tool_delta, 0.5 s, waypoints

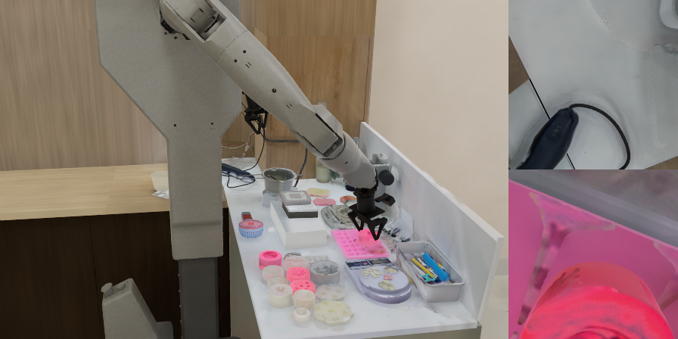R 373 870 1783, 15 99 8, 49 0 -87, 74. L 25 663 2291, 23 97 -6, -28 0 -96, 88. Base. Camera 918, 0 34 94, 100 0 0

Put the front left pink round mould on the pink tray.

R503500499500499501503 L500500500500501500501 B500500500
